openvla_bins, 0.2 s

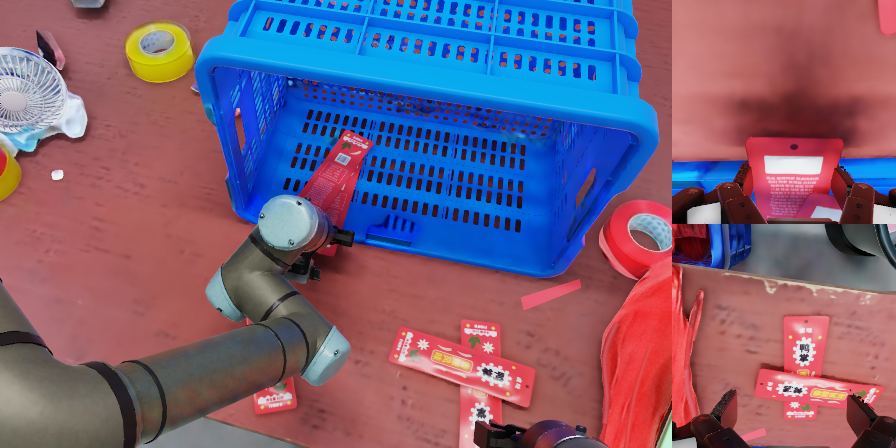R 251 276 782, 6 14 99, -99 -12 7, 88. L -26 17 1101, 13 6 99, -97 -21 14, 66. Camera 965, 0 -54 -84

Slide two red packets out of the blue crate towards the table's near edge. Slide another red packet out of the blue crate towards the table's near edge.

128 128 128 128 128 128 255 128 128 126 128 128 128 105
